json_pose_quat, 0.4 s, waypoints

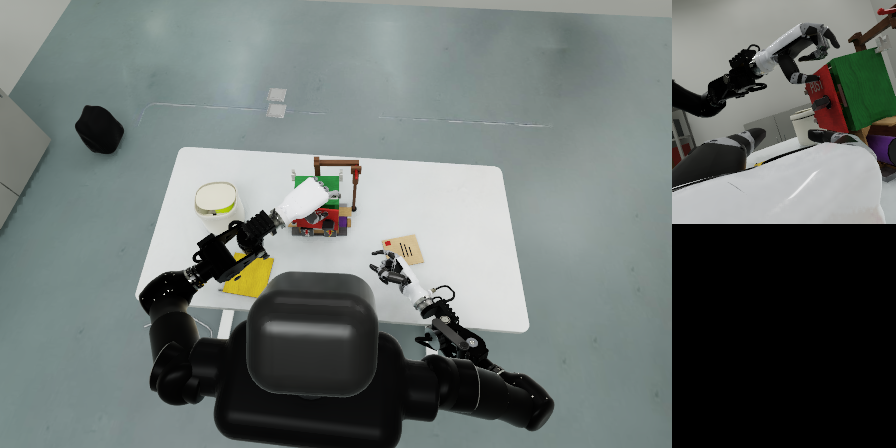R 340 -128 93, 29 89 34, 93 -18 -31, 38, tips -25 132 202, -32 185 214, -39 127 163, -60 130 156, -82 134 150. L 463 -8 171, 16 -63 -76, 57 -56 59, 55, tips 28 106 189, 28 194 198, 37 127 148, 58 132 141, 79 136 135. Camera -81 -48 1099, 47 2 -88, 4 -100 -1
{"right": {"position": [0.340, -0.128, 0.093], "rotation": [0.587, -0.513, -0.255, -0.572], "gripper": 0.038, "thumb": [-0.025, 0.132, 0.202], "index": [-0.032, 0.185, 0.214], "middle": [-0.039, 0.127, 0.163], "ring": [-0.060, 0.130, 0.156], "little": [-0.082, 0.134, 0.150]}, "left": {"position": [0.463, -0.008, 0.171], "rotation": [0.347, 0.884, 0.312, -0.031], "gripper": 0.055, "thumb": [0.028, 0.106, 0.189], "index": [0.028, 0.194, 0.198], "middle": [0.037, 0.127, 0.148], "ring": [0.058, 0.132, 0.141], "little": [0.079, 0.136, 0.135]}}

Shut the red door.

{"right": {"gripper": 0.043, "thumb": [-0.025, 0.133, 0.202], "index": [-0.032, 0.184, 0.214]}, "left": {"position": [0.470, -0.011, 0.171], "rotation": [0.349, 0.883, 0.311, -0.033], "gripper": 0.059, "index": [0.028, 0.193, 0.198]}}
